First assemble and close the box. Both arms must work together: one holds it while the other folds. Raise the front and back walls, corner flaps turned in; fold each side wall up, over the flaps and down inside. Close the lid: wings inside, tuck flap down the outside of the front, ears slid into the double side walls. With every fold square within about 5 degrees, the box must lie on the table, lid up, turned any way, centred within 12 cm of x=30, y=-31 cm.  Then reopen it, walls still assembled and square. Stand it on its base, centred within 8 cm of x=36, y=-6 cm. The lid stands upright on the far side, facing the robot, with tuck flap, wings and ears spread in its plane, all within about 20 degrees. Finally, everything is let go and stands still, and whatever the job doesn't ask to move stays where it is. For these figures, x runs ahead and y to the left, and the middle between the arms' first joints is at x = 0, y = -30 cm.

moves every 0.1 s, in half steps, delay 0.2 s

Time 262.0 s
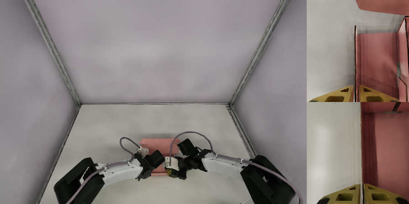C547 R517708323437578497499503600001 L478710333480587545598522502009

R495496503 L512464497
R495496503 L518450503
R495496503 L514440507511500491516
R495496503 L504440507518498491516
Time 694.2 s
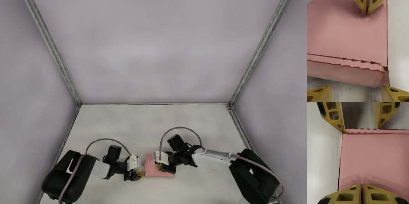C547 R504706330434575499499500600000 L485714330585551511515497401045

R534554476486502478500 L501500502
R534554476486504478500 L502498503
R534554476486504478500 L505498504
R534554476486502478500 L507496503
R534554476486502478500 L508498502
R534554476486504478500 L508498502
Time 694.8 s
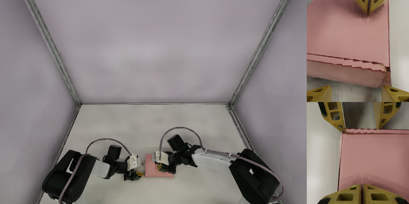C547 R504706330434575499499500600000 L485714331585551511515498401045

R534554476486502478500 L511498502
R534554476486502478500 L513496501
R534554476486504478500 L514494503
R534554476486504478500 L510492505
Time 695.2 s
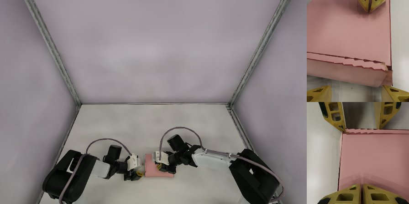C547 R504706330434575499499500600000 L485714331585552511515497401045

R534554476486502478500 L509492506
R534554476486502478500 L509492506
R534554476485502476500 L508492505
R534554476486504478500 L508492505
R534554476486504478500 L508492505
R534554476486502478500 L508492505
R534554476486502478500 L508492505
R534554476486502478500 L508492505
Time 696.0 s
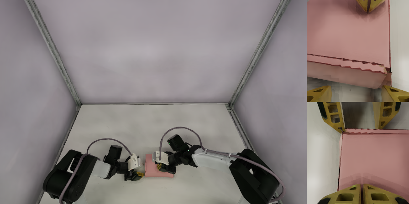C547 R504706330434575499499500600000 L485715330585552511515497401045

R534554476486504478500 L506494506
R534554476486504478500 L505494504
R534554476486502478500 L505494504
R534554476485502476500 L505494504
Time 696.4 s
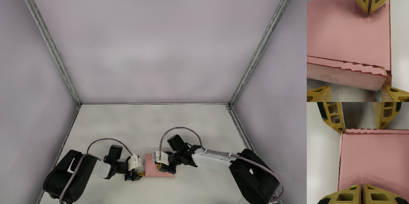C547 R504706330434575499499500600000 L486714331585552511515496401045

R534554476486504478500 L504494502
R534554476486504478500 L504494502
R534554476486502478500 L504494502
R534554476486502478500 L504494502
R534554476486502478500 L504494502
R534554476486502478500 L504494502
R534554476486504478500 L504496502
R534554476486504478500 L504496502
R534554476486504478500 L504496502
R534554476486502478500 L504496502
R534554476486502478500 L503496501
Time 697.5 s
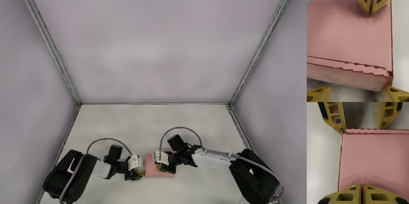C547 R504706330434575499499500600000 L486714331585552512516497401045

R534554476486504478500 L503496501
R534554476485504476500 L503496501
R534554476486502478500 L503496501
R534554476486502478500 L504496500
R534554476486504478500 L505498497
R534554476486502478500 L505498492
R534554476486502478500 L504498488
